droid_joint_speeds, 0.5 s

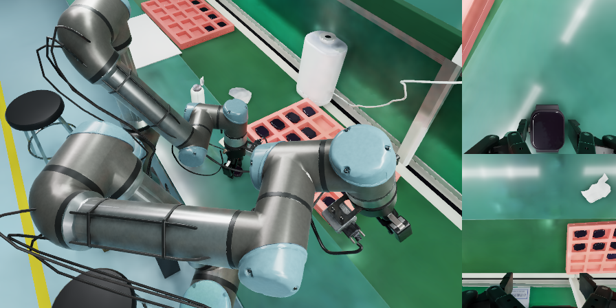R joints 44 -127 110 -95 -71 -41, 370 -326 417, 48 -2 -88, 2 100 -2, 87. L joints 51 -93 145 -142 -90 -159, 335 161 12, 0 0 -100, -87 -50 0, 57. Camera -53 -460 1011, 32 54 -78, 86 -51 0

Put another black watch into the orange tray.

[0.00, 0.00, 0.00, 0.00, 0.00, 0.00, 0.01, 0.01, -0.09, -0.10, 0.20, 0.00, 0.01, 0.93]
